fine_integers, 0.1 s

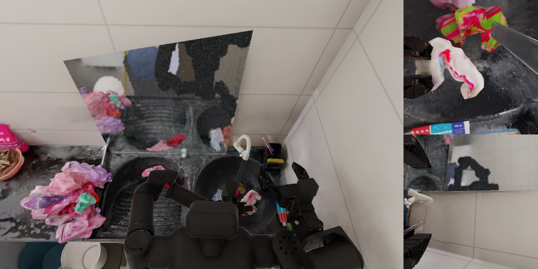R 268 -232 481, 95 12 -28, 13 -99 1, 105. L 252 -221 -37, 20 -53 -83, -6 -85 52, 21. Camera -102 47 1264, 53 -2 -85, -1 -100 2
26789,-23192,48126,-24547,-1677,-18393,10520,25203,-22094,-3703,25699,-34,2799,2082

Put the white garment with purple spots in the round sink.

26789,-23191,48126,-24547,-1677,-18393,10520,24971,-21946,-6023,25701,-31,2768,58
